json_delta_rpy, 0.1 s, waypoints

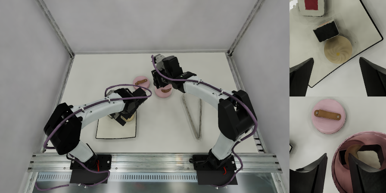R 403 -36 131, 60 49 -63, 60 -80 -5, 36. L 231 130 71, 31 32 -90, 81 -58 8, 85. Camera -104 12 846, 50 3 -87, 1 -100 -3

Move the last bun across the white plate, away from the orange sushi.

{"right": {"position": {"x": 3.6, "y": 1.7, "z": 8.3}, "rotation": {"roll": 0.2, "pitch": -1.2, "yaw": 0.7}}, "left": {"position": {"x": 5.9, "y": -4.2, "z": -32.5}, "rotation": {"roll": -0.4, "pitch": -0.2, "yaw": -0.5}, "grip": 0.99}}
